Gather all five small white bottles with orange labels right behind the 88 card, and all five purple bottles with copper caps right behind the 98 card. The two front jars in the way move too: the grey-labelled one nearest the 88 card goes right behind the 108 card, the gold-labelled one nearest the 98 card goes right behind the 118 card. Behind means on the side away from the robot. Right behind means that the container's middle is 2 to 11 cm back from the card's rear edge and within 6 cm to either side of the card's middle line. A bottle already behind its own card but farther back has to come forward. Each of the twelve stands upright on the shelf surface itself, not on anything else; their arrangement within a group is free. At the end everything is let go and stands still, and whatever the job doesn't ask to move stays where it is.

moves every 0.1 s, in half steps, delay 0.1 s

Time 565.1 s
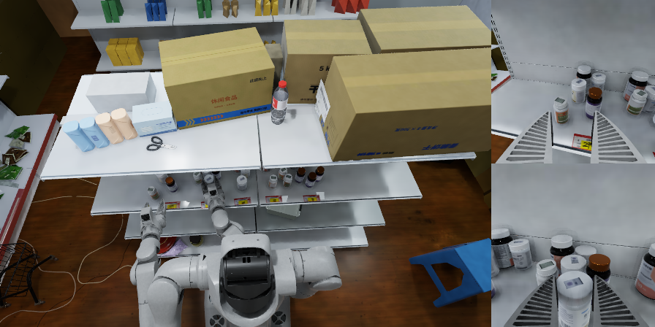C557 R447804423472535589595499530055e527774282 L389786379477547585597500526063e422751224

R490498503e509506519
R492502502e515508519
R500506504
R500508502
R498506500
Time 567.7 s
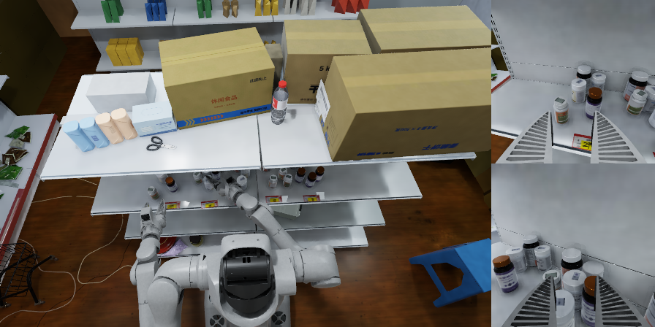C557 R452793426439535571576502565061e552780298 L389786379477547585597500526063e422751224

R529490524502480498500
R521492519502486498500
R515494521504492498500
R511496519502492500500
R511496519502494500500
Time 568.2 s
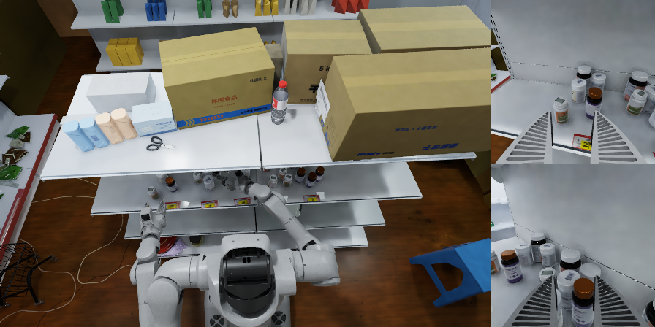C557 R457793430429535561565501576058e562778308 L389786379477547585597500526063e422751224

R509496519502494500500
R507496516502494500500
R509496519502494500500
R507496514
R507494512
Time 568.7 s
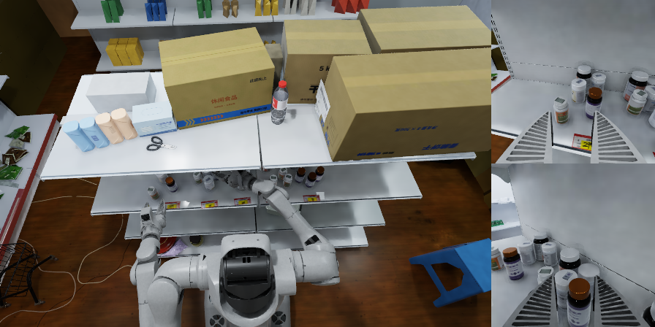C557 R458793432425535557561500580058e564777313 L389786379477547585597500526063e422751224

R504494506
R504494504
R504494504
R504494504
R502496502
hold
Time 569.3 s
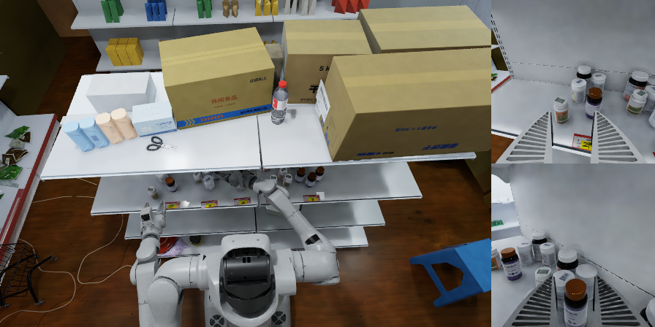C557 R458793433425535557561500580058e565777314 L389786379477547585597500526063e422751224

hold
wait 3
R489514509
R479528519
R475530519
R477524519
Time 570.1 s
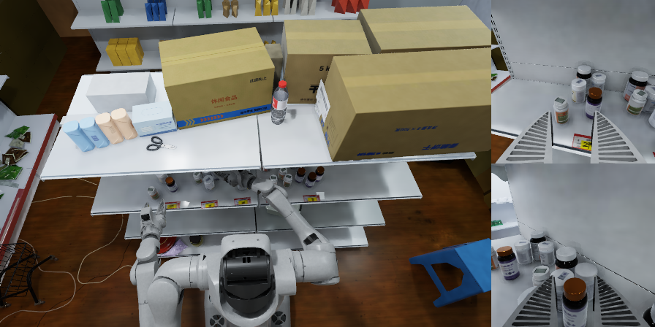C557 R456796435425535557561500579058e563776314 L389786379477547585597500526063e422751224

R481518515
R483514511
R488510505
R492506504
R496502502500498500494
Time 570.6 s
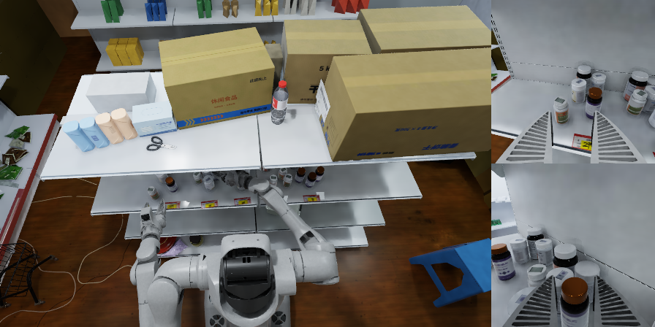C557 R453800438425535557561501579058e560776316 L389786379477547585597500526063e422751224

R496500502500498498494
R498500502502500498488
R498502500500500498488
R500502500500500500488
R500502500500500500488
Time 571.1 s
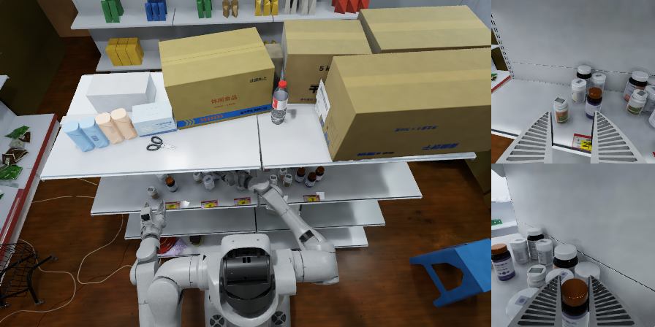C557 R453800438425534557560500580040e560776317 L389786379477547585597500526063e422751224

R500502500500500500488
R500502498500500500488
R500502498500500500494
R500502500500500500494
R500472500500500500494
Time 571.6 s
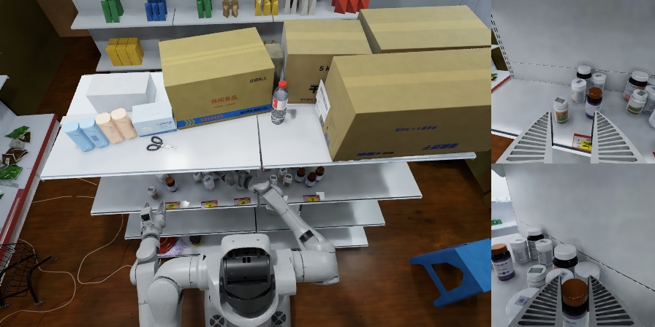C557 R453800438425534557560500580039e560776317 L389786379477547585597500526063e422751224

R500442498500500500504
R502450504
R502478506
R504494504
R502494504
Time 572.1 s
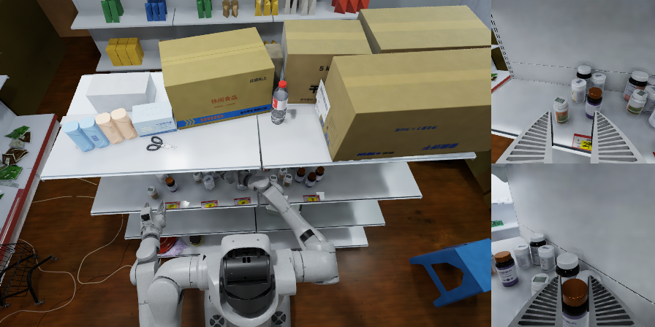C557 R452794438425535556560500580039e560775318 L389786379477547585597500526063e422751224

R502494504
R502496504
R502498502
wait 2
R517500485
R534500470
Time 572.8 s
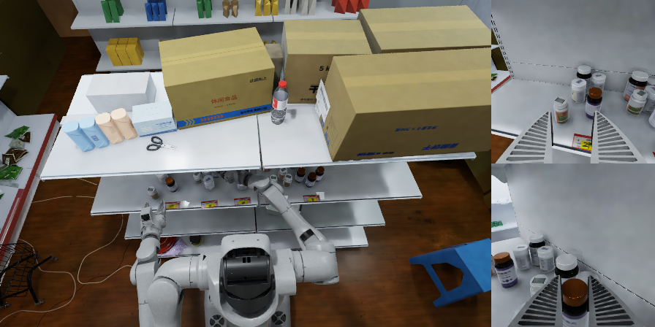C557 R453793438425534557560500580039e561776317 L389786379477547585597500526063e422751224

R545510450498504498500
R547514442498506498500
R543516436498506500500
R544516434498506500500
R542516432498506500500
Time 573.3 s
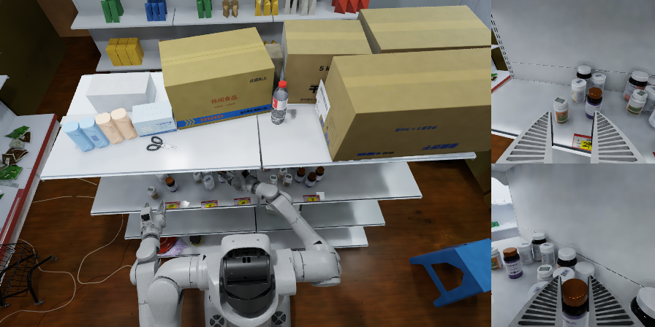C557 R464792427428534560564499577039e569778305 L389786379477547585597500526063e422751224

R544516432498506500500
R544516434496506500500
R543512436498508500500
R549512443498508500500
R555512447498508500500
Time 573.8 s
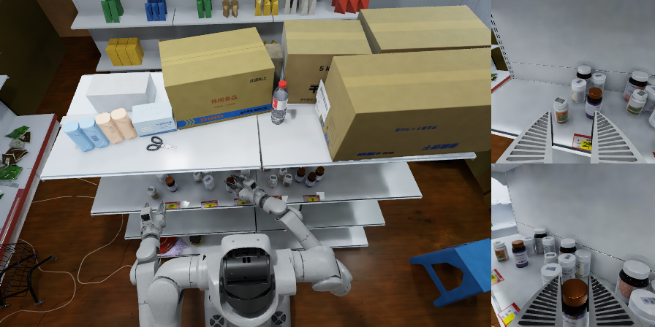C557 R476793414432534565569500572039e577777287 L389786379477547585597500526063e422751224

R558510457498508500500
R560510461498508500500
R566510471498510500500e514482435
R565512477498510500500e509482438
R565510483498510500500
